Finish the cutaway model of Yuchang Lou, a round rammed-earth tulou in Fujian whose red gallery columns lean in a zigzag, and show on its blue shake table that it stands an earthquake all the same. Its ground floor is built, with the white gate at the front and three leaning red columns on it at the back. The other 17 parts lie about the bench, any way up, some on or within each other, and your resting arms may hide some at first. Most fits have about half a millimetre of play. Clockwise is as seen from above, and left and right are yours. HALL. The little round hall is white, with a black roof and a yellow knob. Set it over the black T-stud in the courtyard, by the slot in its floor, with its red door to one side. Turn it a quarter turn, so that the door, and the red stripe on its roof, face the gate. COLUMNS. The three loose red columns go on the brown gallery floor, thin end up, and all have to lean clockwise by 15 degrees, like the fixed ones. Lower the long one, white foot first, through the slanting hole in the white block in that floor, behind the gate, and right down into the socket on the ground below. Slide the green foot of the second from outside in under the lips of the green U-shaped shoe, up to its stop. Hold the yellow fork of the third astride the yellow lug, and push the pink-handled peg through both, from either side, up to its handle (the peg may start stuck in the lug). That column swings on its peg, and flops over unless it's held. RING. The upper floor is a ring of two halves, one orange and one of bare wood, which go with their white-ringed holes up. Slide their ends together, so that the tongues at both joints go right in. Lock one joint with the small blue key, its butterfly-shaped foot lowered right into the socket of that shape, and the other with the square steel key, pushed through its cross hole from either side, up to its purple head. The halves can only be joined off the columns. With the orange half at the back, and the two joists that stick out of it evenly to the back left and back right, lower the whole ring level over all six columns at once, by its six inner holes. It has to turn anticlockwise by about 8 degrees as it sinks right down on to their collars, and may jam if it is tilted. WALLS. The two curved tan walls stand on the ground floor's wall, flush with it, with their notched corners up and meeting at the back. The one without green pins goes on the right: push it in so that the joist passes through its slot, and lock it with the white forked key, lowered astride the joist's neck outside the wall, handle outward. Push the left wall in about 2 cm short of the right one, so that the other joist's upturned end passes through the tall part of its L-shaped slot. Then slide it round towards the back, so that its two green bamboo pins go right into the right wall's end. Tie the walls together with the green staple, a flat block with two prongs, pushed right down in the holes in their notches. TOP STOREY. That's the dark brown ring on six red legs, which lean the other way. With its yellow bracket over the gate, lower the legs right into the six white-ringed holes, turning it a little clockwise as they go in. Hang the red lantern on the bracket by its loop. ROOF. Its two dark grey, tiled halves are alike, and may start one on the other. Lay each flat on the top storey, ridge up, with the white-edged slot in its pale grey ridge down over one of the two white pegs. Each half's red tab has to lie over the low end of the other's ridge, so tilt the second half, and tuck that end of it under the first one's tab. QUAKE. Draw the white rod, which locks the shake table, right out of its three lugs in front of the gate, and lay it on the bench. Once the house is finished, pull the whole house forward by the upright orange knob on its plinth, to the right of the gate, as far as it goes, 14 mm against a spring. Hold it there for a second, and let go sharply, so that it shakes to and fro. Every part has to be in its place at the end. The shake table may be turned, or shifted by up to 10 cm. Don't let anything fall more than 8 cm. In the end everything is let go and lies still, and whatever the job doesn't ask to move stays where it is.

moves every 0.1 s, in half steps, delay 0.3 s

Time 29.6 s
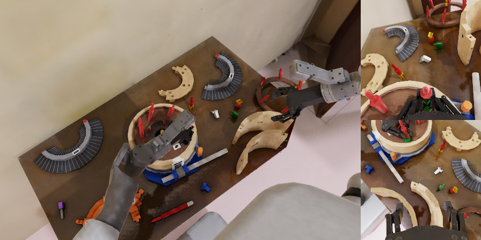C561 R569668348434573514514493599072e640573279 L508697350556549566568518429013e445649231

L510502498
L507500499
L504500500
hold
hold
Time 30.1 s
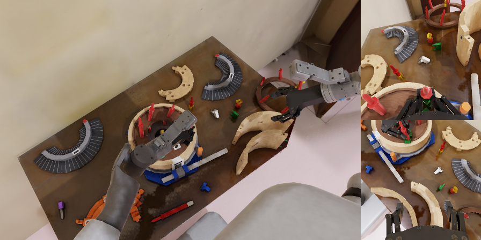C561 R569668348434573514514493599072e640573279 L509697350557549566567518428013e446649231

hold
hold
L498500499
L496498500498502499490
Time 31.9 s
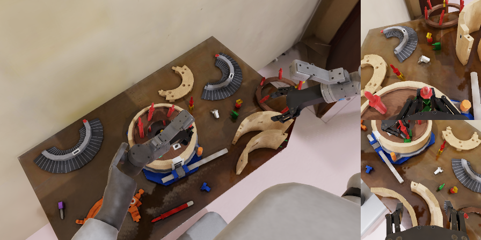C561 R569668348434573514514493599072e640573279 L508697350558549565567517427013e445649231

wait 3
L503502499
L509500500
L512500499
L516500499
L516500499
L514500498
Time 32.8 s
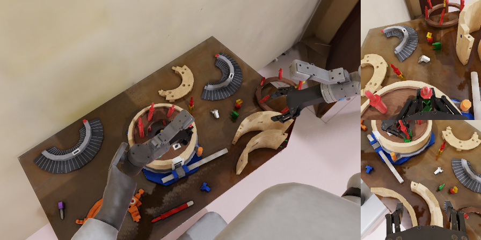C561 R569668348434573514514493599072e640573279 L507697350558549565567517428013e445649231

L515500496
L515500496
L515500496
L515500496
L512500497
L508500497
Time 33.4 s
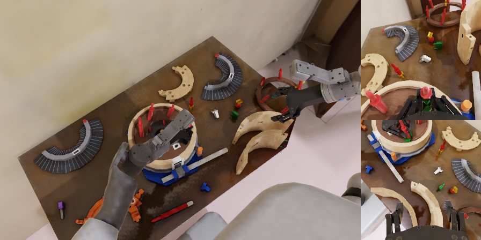C561 R569668348434573514514493599072e640573279 L507697350557549566567518428013e445649231

L505500498
hold
hold
hold
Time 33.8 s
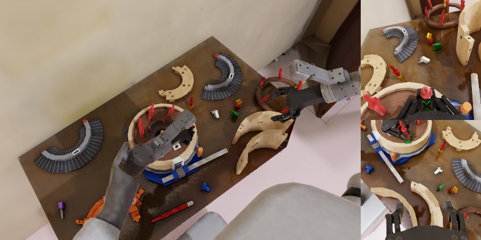C561 R569668348434573514514493599072e640573279 L509697350557549565567518428013e446649231

L501498498
L501496498
L498496499
L495498502
L492498503
L490500502
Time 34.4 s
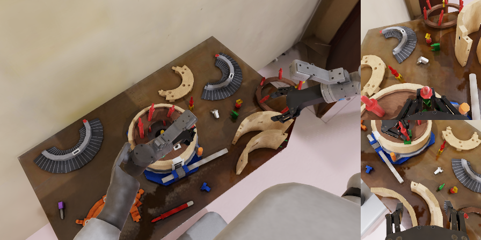C561 R569668348434573514514493599072e640573279 L510697350558549565567517427013e446649231

L486500502
L483500503
L482498505
L482498505
L482500505
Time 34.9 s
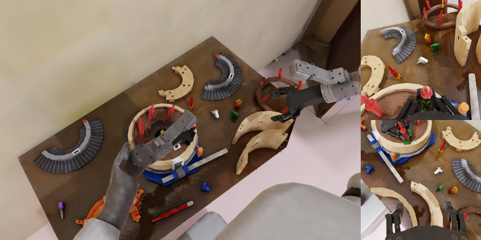C561 R569668348434573514514493599072e640573279 L509697349558549565566517427013e446649231

L485500504
L485498504
L485498504
L487500505
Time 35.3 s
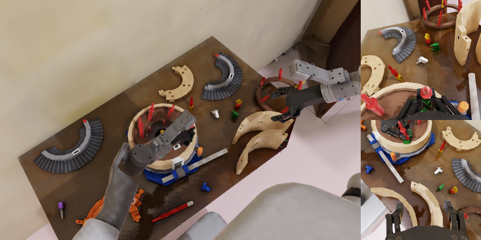C561 R569668348434573514514493599072e640573279 L509697349559549564566517427013e446649231

L491500505
L494500504
hold
hold
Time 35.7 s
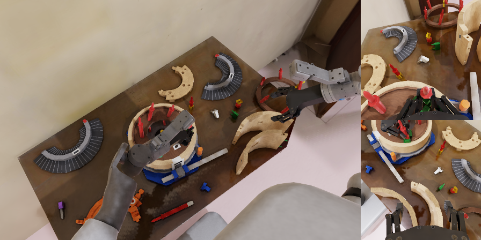C561 R569668348434573514514493599072e640573279 L508697349558549565566517427013e445649231

L502500501
L509500500
L513500500
L516498499
L515498496
L515500496
L512500497
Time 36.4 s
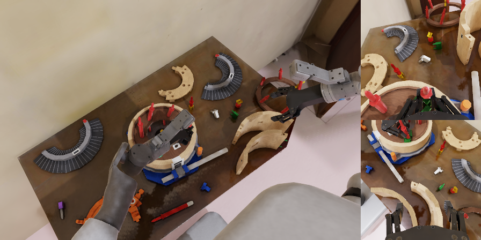C561 R569668348434573514514493599072e640573279 L507697350557550565567518428013e445649231

L512498497
L512498497
L512500497
L511500496
L508500497
L505500498
hold
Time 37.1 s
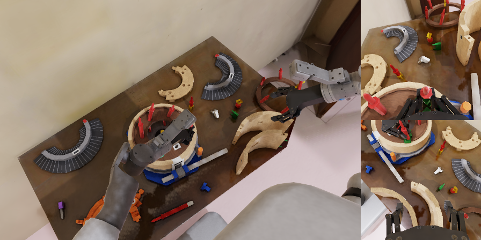C561 R569668348434573514514493599072e640573279 L508697350557549565567518428013e446649231

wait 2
L498500499
L496502498
L494502499
L491504500
L488504501
L486504502
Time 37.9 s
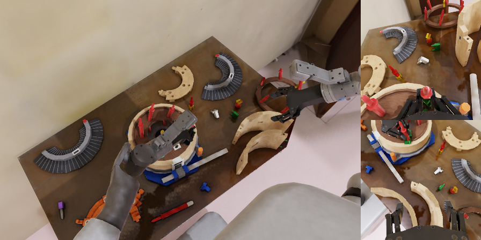C561 R569668348434573514514493599072e640573279 L509697350558549565567518428013e446649231

L484502501
L481502502
L483504503
L485504504
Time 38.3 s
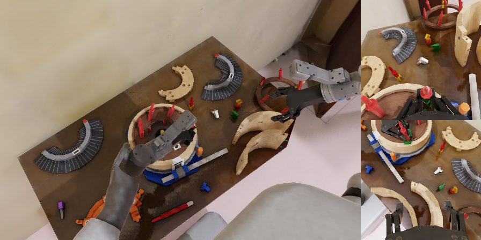C561 R569668348434573514514493599072e640573279 L509697349559549565566517427013e446649231

L486504502
L486502502
L486502502
L488504501
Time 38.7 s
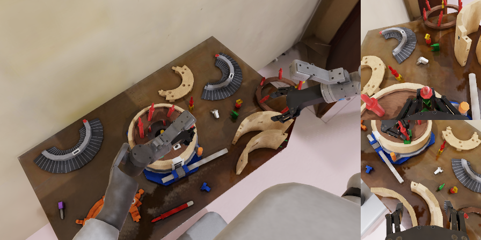C561 R569668348434573514514493599072e640573279 L509697349559548565566517427013e446649231

L493502501
L493502501
L495502502
hold
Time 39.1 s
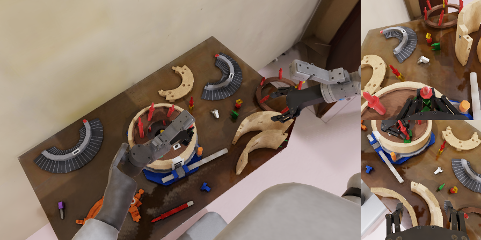C561 R569668348434573514514493599072e640573279 L508697350558549565566517427013e445649231

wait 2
L504502500
L510502498
L514502498
L519502498
L517502497
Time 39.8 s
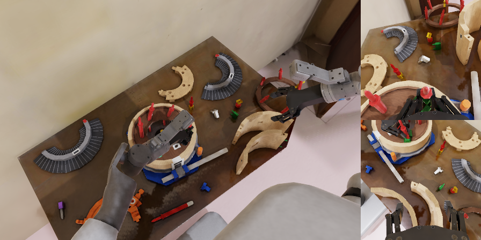C561 R569668348434573514514493599072e640573279 L507697350558549565567517428013e445649231

L516502494
L514502494
L514502494
L516502494
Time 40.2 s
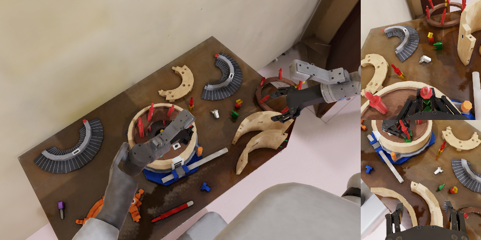C561 R569668348434573514514493599072e640573279 L508697350557549566567518428013e446649231

L516502494
L514502494
L514502494
L516502494
L516502494
L514502494
L514502494
L516502494
L513500495
L512498497
L510498498
L509498500
L507500499
L505502498
L503502499
L500500500
L498500499
L496500500
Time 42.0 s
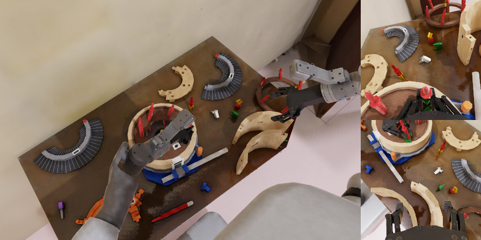C561 R569668348434573514514493599072e640573279 L508697350558549565567518428013e446649231

hold
hold
hold
hold
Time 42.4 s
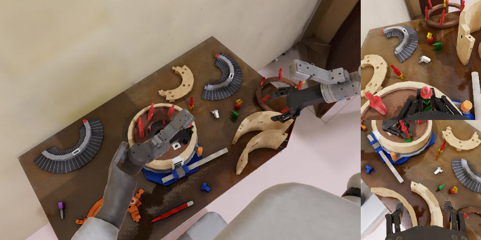C561 R569668348434573514514493599072e640573279 L508697350558549565566517427013e446649231

L503502499
L509502500
L512500499
L516500499
L514500498
L515500496
L515500496
L513500495
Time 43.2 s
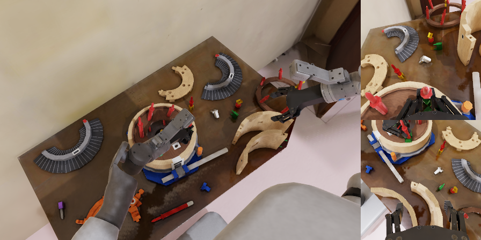C561 R569668348434573514514493599072e640573279 L508697351557549565567518428013e446649232

L513500495
L513500495
L513500495
L513500495
L512500497
L512500497
L512502497
L511502496
L511500496
L509500495
L509500495
L508500497
L507500499
L508500497
L505502498
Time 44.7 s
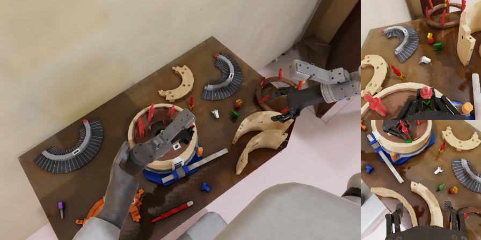C561 R569668348434573514514493599072e640573279 L509697351557549566567518428013e446649231

L505500498
L505500498
L505502498
L504500497
L504500497
L505500498
L503500499
L503500499
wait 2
L502502496
L500502496
L498500495
L495502496
L495502496
L495502497
L496502498
L496502500
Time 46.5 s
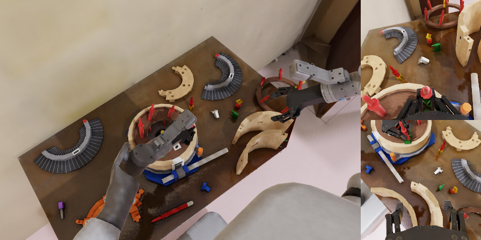C561 R569668348434573514514493599072e640573279 L509697350558549565567518428013e446649231

L496502500
L496502500
L496500498
L496500500
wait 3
L496500500
L491500500
L488500501
L488500503
L485500504
L485500504
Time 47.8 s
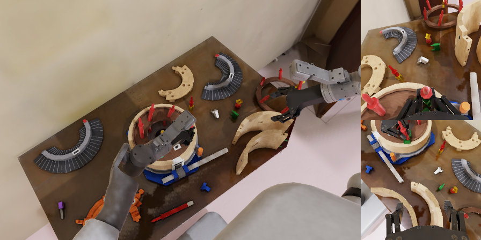C561 R569668348434573514514493599072e640573279 L509697349558549565566517427013e446649231

L483500503
L484500506
L487500505
L487500505
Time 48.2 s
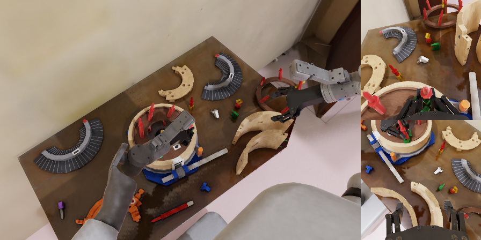C561 R569668348434573514514493599072e640573279 L508697349559549565566517427013e445649231

L487500505
L488500506
L488500506
L487500505
L487500505
L488500506
L488500506
L487500505
L487500505
L488500506
L488500506
L488502506
L490502506
L491502505
L493502505
L493502505
L492502507
L492502507
L493502505
L493502505
L493502505
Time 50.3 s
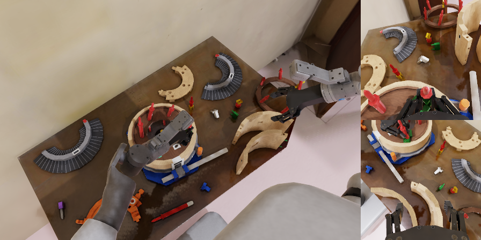C561 R569668348434573514514493599072e640573279 L508697349559549565566517427013e445649231

L492502507
L492502507
L492502507
L492502507
L492502507
L491502505
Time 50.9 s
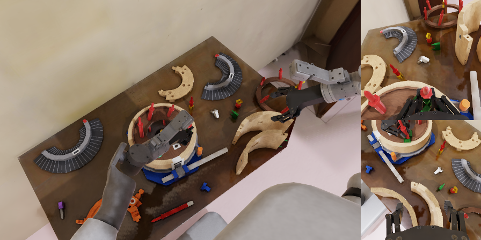C561 R569668348434573514514493599072e640573279 L508697350559549564566517427013e445649231

L491502505
L491502505
L491502505
L491502505
L491502505
L491502505
L491502505
L491502505
L491502505
L491502505
L491502505
L491502505
L491502505
L493502505
L493502505
L493502505
L493502505
L492502507
L492502507
L493502505
L493502505
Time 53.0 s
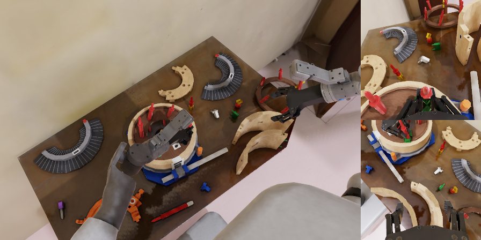C561 R569668348434573514514493599072e640573279 L507697350559549565566517427013e445649231

L493502505
L493502505
L493502505
L493502505
L491502505
L491502505
L493502505
L493502505
L491502505
L491502505
L493502505
L493502505
L491502505
L493502505
L494502504
L494504504
L494504504
L494504504
L494504504
L494504504
L494504504
L492504503
L493504501
L493504501
L492504503
L492504503
L493504501
L493504501
L492504503
L492504503
L492504503
L492504503
L492504503
L493504501
L493504501
L492504503
L492504503
L492504503
L495504502
L495504502
L497504501
L500504500
L500504500
L501504498
L501504498
L503504499
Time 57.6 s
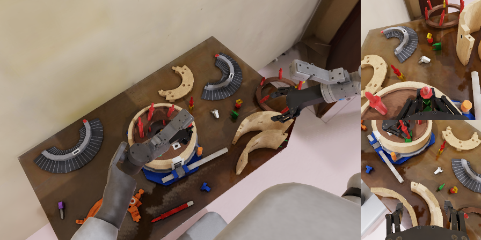C561 R569668348434573514514493599072e640573279 L507697350559549565566517427013e446649231

L503504499
L501504498
L501504498
L501504498
L501504498
L501504498
L501504498
L501504498
L501504498
L501504498
L501504498
L501504498
L500504500
L503506499
L503506499
L502506496
L502508496
L502508496
L502508496
L502508496
L502508496
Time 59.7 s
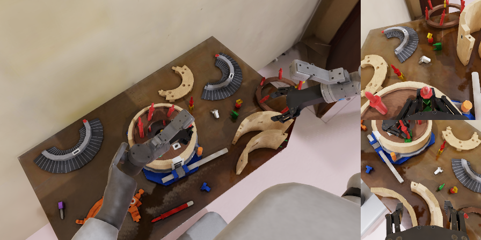C561 R569668348434573514514493599072e640573279 L508697350558548565567518428013e446649231

L502508496
L502508496
L502508496
L502508496
L502508496
L502508496
L502508496
L502508496
L502508496
L502508496
L502508496
L504506497
L503504499
L501504498
hold
L498504499497502501490
hold
L496504500
L496504500
L496504500
L496504498
L496504498
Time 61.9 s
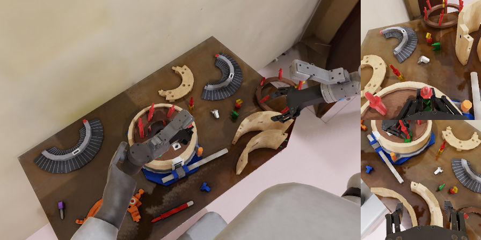C561 R569668348434573514514493599072e640573279 L508697350559549564566517427013e445649231

L496504498
L496504498
L495504497
L495504497
L495504497
L495504497
L495504497
L494504499
L494504499
L494504499
L494504499
L494504499
L493504501
L493504501
L494504499
L494504499
L493504501
L493504501
L494504499
L494504499
L493504501
L493504501
L493504501
L493504501
L490502502499496502490
L488502503
L486502502500494500490
L485502504
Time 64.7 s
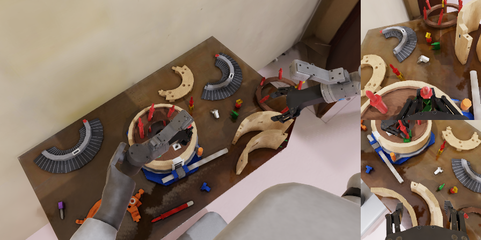C561 R569668348434573514514493599072e640573279 L507697349559549564566517427013e445649231

L486504502
L486504502
L483502503
L483502503
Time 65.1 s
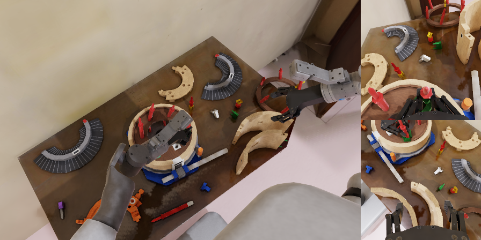C561 R569668348434573514514493599072e640573279 L506697350558549565567517428013e445649230

L483504503
L482504505
L483502503
L485502504
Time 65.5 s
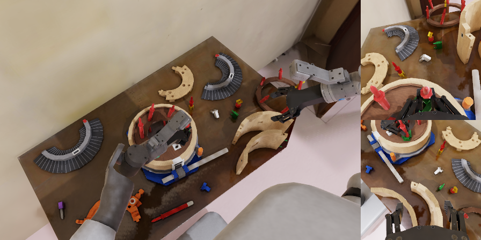C561 R569668348434573514514493599072e640573279 L506697350558549565567517428013e445649230

L488504503
L488504503
L488502503
L488502503
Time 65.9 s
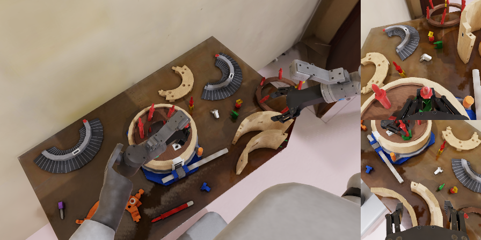C561 R569668348434573514514493599072e640573279 L505697350558548565567517428013e444649230

L488504503
L488502503
L488502503
L488504503
L488504503
L488502503
L488502503
L489502504500496504490
L491502505499496506490
L492502503499498506490
L492502503501498507490
L491502505501498507490
L489502504
L488502503
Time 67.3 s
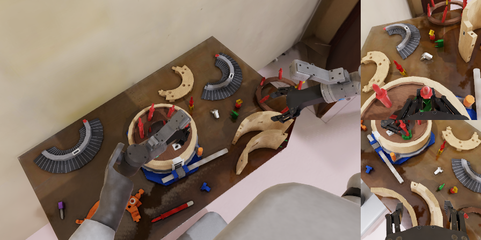C561 R569668348434573514514493599072e640573279 L504697350556550566567518428013e444649230

L486502502500498500490
L485502504
L482502505499498502490
L482502505
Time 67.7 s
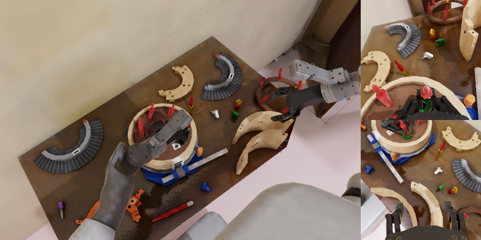C561 R569668348434573514514493599072e640573279 L504697350556551566567519428013e444648230

L482502505500496500490
L483502503499496502490
L485502504
L485502504
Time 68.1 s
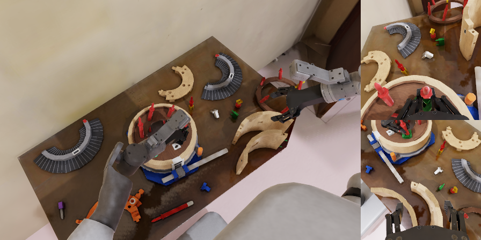C561 R569668348434573514514493599072e640573279 L503697350556551566567519428013e444648230

L483502503
L485502504
L487502505
L487502505
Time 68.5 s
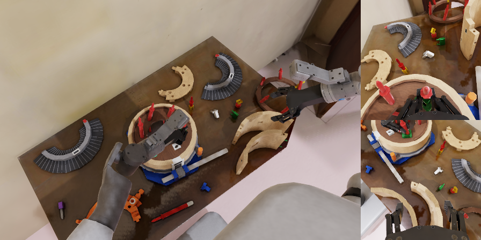C561 R569668348434573514514493599072e640573279 L503697350556551566567519428013e444648230

L488502503
L488502503
L488502503
L488502503
L488502503
L488502503
L489502504
L489502504
L488502503
L488502503
L487502505
L487502505501498498490
L485502504500498500490
L487502505
L489502504
L488502503
